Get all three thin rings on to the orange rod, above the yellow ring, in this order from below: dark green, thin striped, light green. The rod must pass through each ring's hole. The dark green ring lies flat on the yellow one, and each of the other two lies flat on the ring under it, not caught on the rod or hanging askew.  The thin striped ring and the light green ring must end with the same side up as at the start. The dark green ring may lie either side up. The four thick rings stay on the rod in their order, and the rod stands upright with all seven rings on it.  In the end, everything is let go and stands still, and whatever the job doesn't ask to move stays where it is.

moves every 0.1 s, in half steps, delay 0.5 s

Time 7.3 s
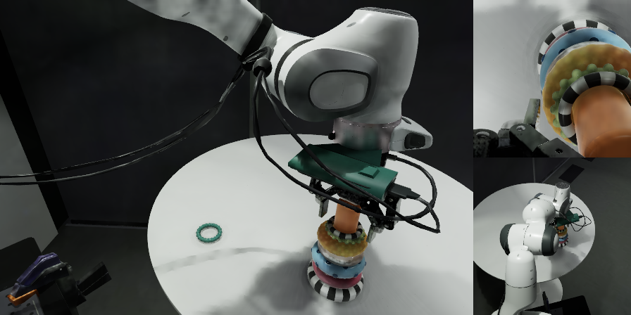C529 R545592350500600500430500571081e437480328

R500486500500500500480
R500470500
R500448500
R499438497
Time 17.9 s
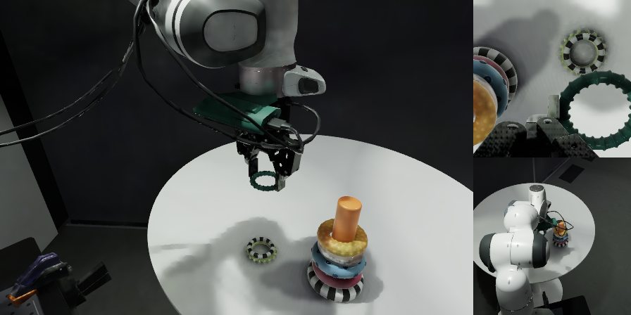C529 R512576365501600500430501571060e411461323

R559494473
R551496479
R530498488
R523498490
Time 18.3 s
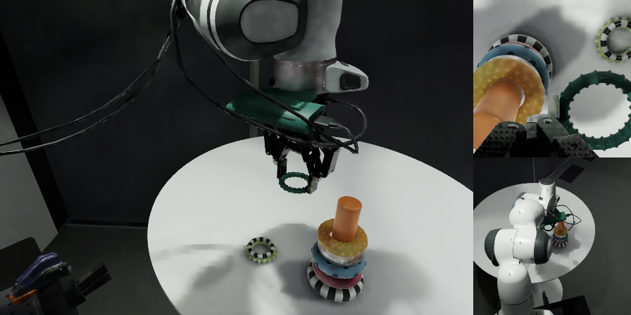C529 R525573359501600500430501571060e418464325

R523498490
R527498487
R516500491
R510498495
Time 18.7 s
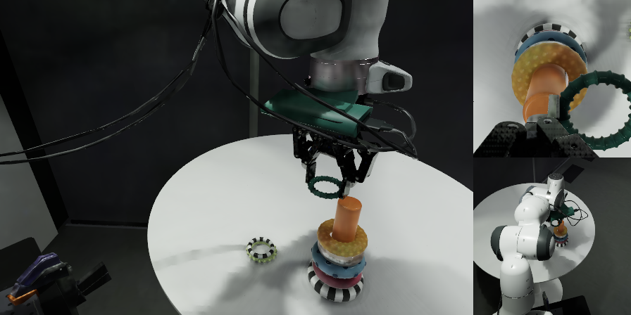C529 R536573354501600500430500571060e425469326

R510498495
R515498493
R514500492
R513498494
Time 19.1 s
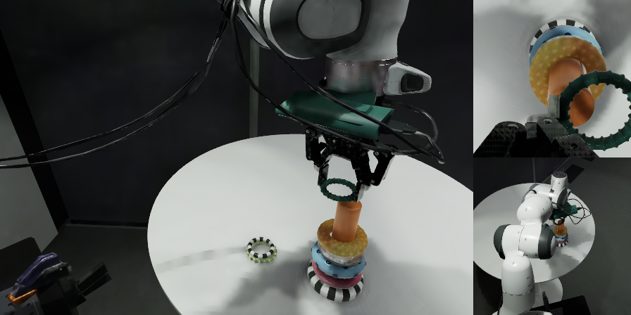C529 R540573352501600500430500571060e428471326

R513498494
R508500495
R503500497
hold
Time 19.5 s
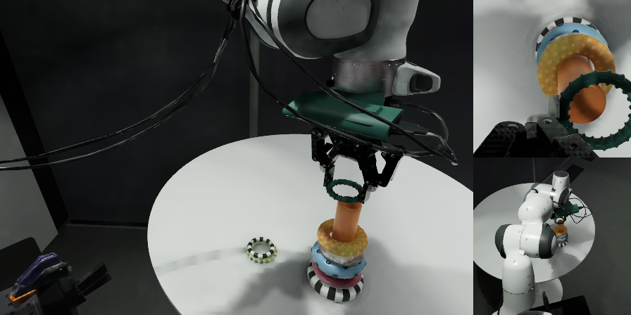C529 R543572351501600500429500571060e429472326

hold
hold
hold
R500514500
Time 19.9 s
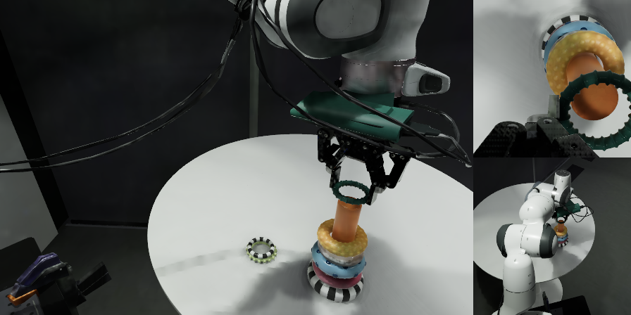C529 R545572350501600500429500571060e431474326

R501530498
R503540499
R504538501
R501538503
R501542503
R502538501
R504528501
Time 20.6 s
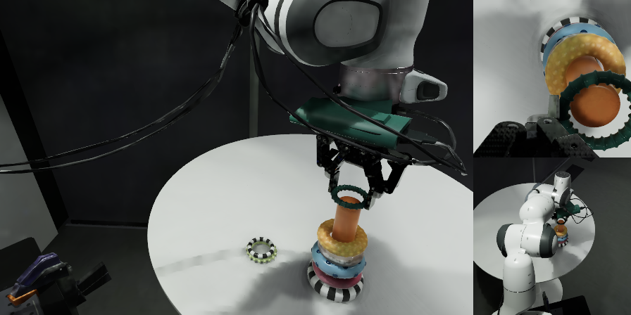C529 R544576349500600500430500571060e432474327

R502520501
R501522498
R503524499
R502518501
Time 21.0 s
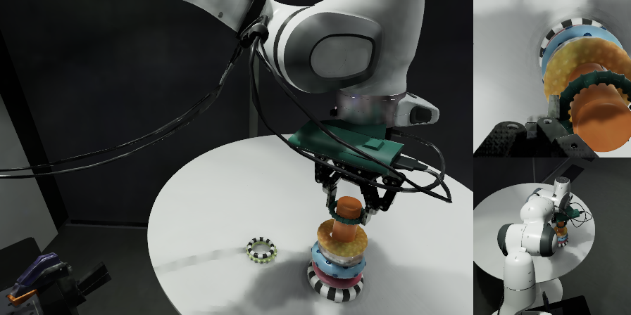C529 R544584350500600500430500571060e434477328

R501512503
R502512501
R502516501
R502514501
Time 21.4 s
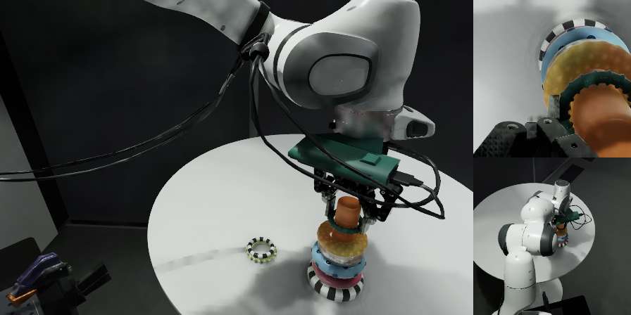C529 R545588349500600500430500571060e435478328

R502508501500500500529
R500504500500500500529
R500502500500500500528
R500502500500500500520
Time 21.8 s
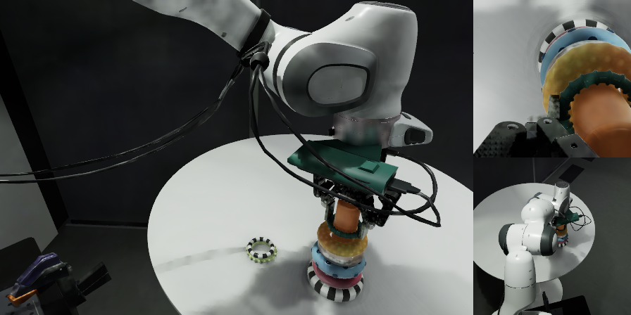C529 R545591350500600500430500571060e436479329

R502502501500500500511
hold
hold
hold
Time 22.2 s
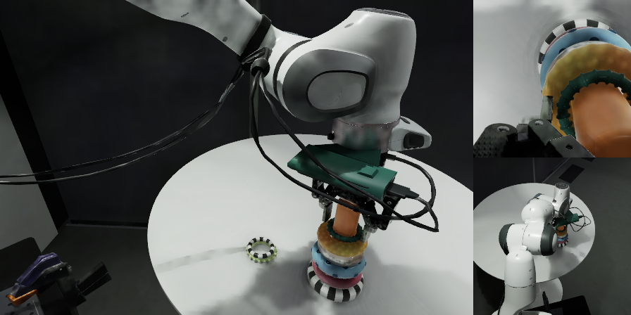C529 R545592350500600500430501571073e436480329

hold
R500480500
R500462500
R496428499
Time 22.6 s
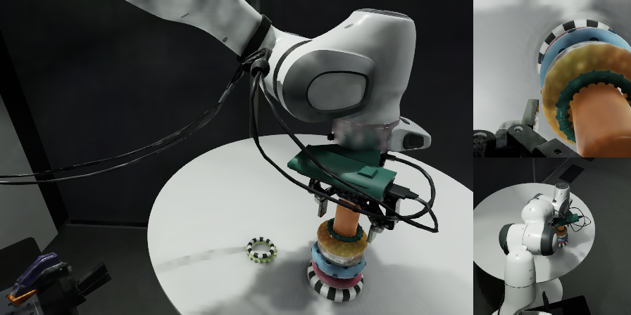C529 R545593350500600500430500571088e436480329

R494410498
R476400508
R457402518
R439442526
R434480526
R437514525
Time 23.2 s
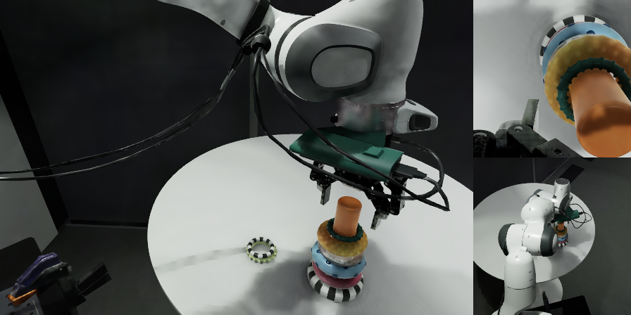C529 R545583350501600500429501571088e433477327

R440516529
R439518526
R440526524
R447542522
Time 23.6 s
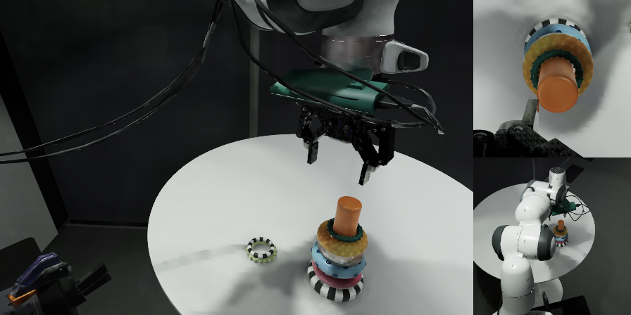C529 R536566354500600500429500571088e424468325

R451548522
R459552517
R465554514
R472560511
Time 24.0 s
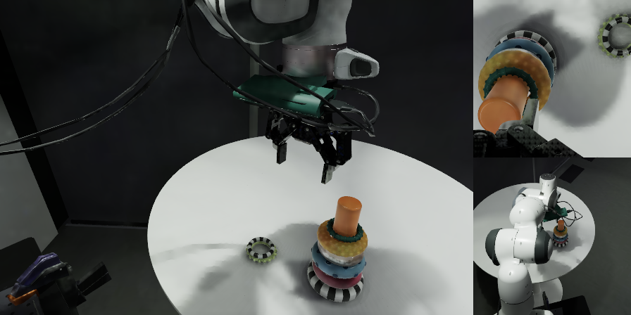C529 R524570360500600500429500571088e417464324

R477566510
R484568509
R486568508
R489566507
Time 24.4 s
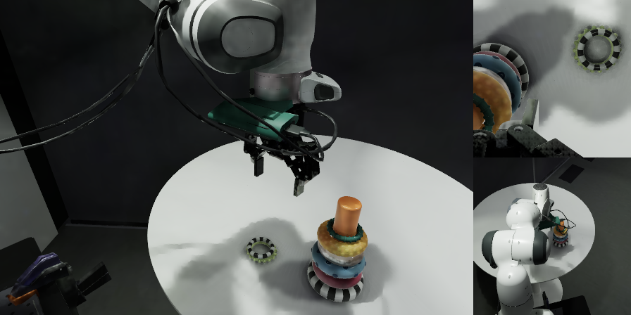C529 R515580364500600500429500571088e415463325

R492568505
R494564504
R497554501
R500532500
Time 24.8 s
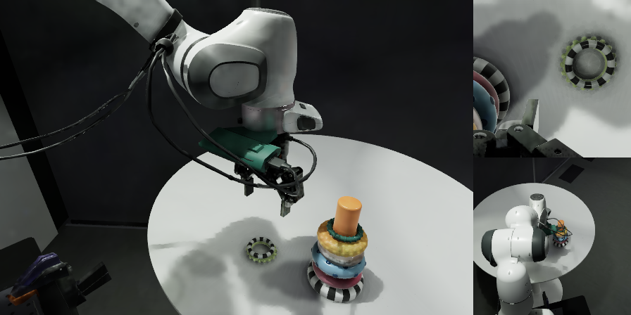C529 R511593366500600499429501571088e417465328

R500522500
R499522502
R499528502
R500518500
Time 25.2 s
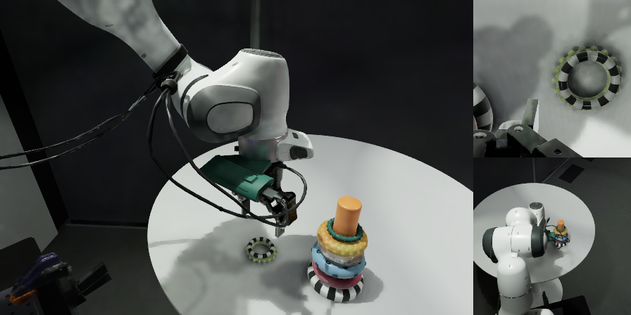C529 R509607367500600499430501571088e422469332

R500510500
R500508500
R498514499
R500516500
